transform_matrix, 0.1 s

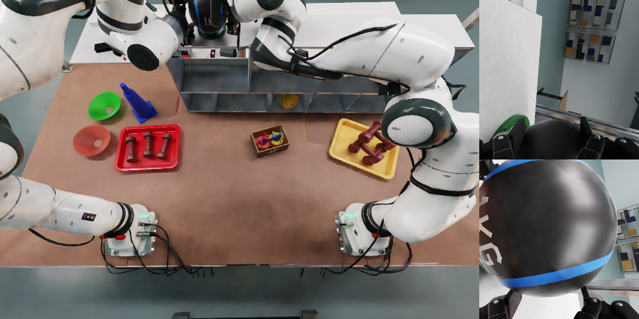R 690 62 494, 76 31 -56, 62 -10 78, 68. L 682 202 501, 95 -16 -26, 28 13 95, 68. Camera -46 20 935, 35 1 -94, 0 -100 -1
right matrix: -0.189 0.616 0.765 0.690 0.944 -0.100 0.314 0.062 0.270 0.781 -0.563 0.494; gripper: 0.068
left matrix: 0.120 0.278 0.953 0.682 0.979 0.128 -0.161 0.202 -0.167 0.952 -0.257 0.501; gripper: 0.068

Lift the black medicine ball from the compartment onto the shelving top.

right matrix: -0.246 0.601 0.760 0.687 0.906 -0.135 0.400 0.100 0.343 0.788 -0.512 0.490; gripper: 0.067
left matrix: 0.186 0.276 0.943 0.691 0.964 0.136 -0.230 0.163 -0.192 0.951 -0.241 0.498; gripper: 0.067
